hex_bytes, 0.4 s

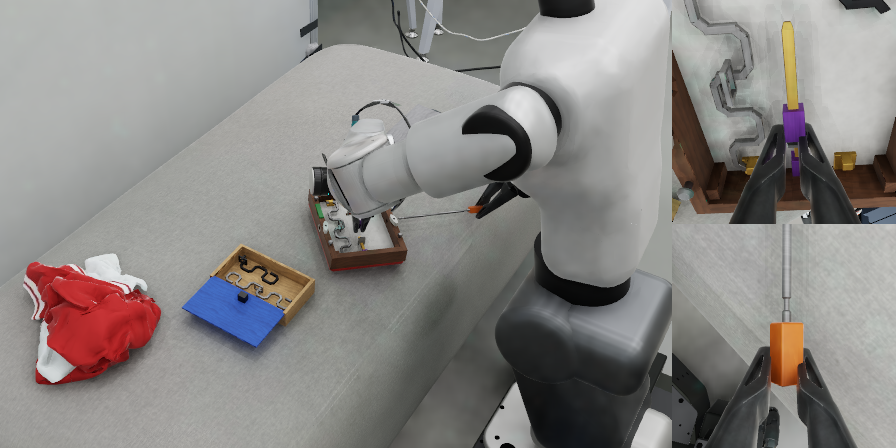R 233 892 1115, -60 80 -7, -25 -10 96, 12. L 42 865 1045, -8 100 5, 98 7 18, 7. Camera 895, 0 64 77, 100 -1 0

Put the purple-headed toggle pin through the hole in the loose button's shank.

800800800800800800FFF7FC80486D800800800FFF
